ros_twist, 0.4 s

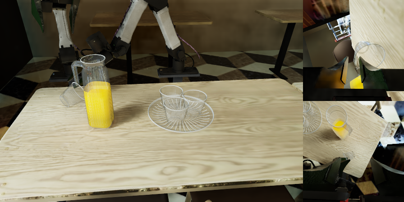R 286 -201 316, 69 20 -70, 41 -90 15, 86. L 225 -207 87, 40 -81 -43, -1 47 -88, 32. Camera 1065 38 500, -85 7 -53, 9 100 0

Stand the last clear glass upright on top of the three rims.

right_twist: {linear: {x: 0.000, y: 0.000, z: 0.000}, angular: {x: 0.00, y: 0.00, z: 0.00}}
right_gripper: {position: 0.087}
left_twist: {linear: {x: 0.003, y: -0.003, z: -0.001}, angular: {x: 0.00, y: 0.00, z: 0.00}}
left_gripper: {position: 0.032}
